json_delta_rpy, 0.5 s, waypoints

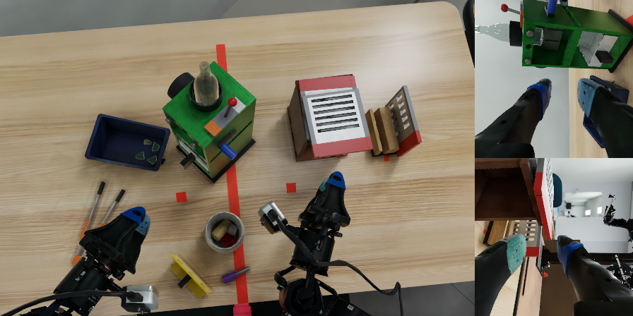R 281 -173 146, 91 -41 -5, 3 -5 100, 27. L 244 133 189, 75 -63 -21, -26 0 -96, 25. Camera 149 0 813, 26 -3 -96, -10 -99 0

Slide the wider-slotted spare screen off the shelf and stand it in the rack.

{"right": {"position": {"x": 7.9, "y": -0.1, "z": -8.5}, "rotation": {"roll": -3.6, "pitch": -1.2, "yaw": 0.9}}, "left": {"position": {"x": 0.2, "y": 0.2, "z": -0.1}, "rotation": {"roll": 0.0, "pitch": 0.0, "yaw": 0.1}, "grip": 0.25}}
